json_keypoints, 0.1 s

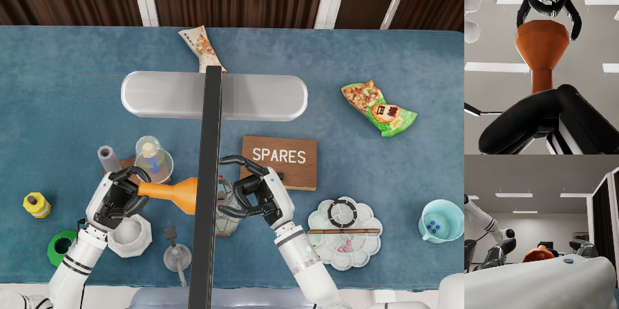R 352 0 317, -1 87 50, 100 1 1, 80, tips -1 83 135, -11 152 147, -18 70 92, -34 75 80, -51 77 69. L 350 136 303, -7 -73 68, 100 -5 4, 24, tips -2 98 117, 17 122 145, 20 69 88, 37 74 78, 53 77 69. Camera 7 -18 1209, 42 0 -91, 0 -100 0
{"right": {"points": [353.4, -104.2, 257.3, 301.8, -1.0, 317.2, 401.9, 0.2, 317.7], "thumb": [-1.4, 82.7, 135.4], "index": [-11.1, 152.3, 146.8], "middle": [-17.9, 69.5, 92.4], "ring": [-34.4, 74.7, 80.3], "little": [-50.5, 77.0, 69.2]}, "left": {"points": [358.1, 224.4, 221.9, 372.1, 135.4, 304.2, 328.2, 137.6, 302.3], "thumb": [-1.9, 98.3, 116.9], "index": [16.5, 121.8, 145.3], "middle": [20.5, 68.8, 87.5], "ring": [37.1, 73.7, 77.7], "little": [53.1, 77.5, 69.0]}}

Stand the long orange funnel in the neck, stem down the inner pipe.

{"right": {"points": [353.4, -104.2, 257.3, 299.0, -1.0, 317.2, 404.6, 0.3, 317.7], "thumb": [-1.4, 83.4, 135.0], "index": [-11.2, 151.7, 146.9]}, "left": {"points": [353.5, 200.0, 226.4, 364.9, 126.3, 321.5, 337.1, 126.6, 320.9], "thumb": [-1.8, 98.2, 117.1], "index": [16.5, 121.1, 145.2]}}
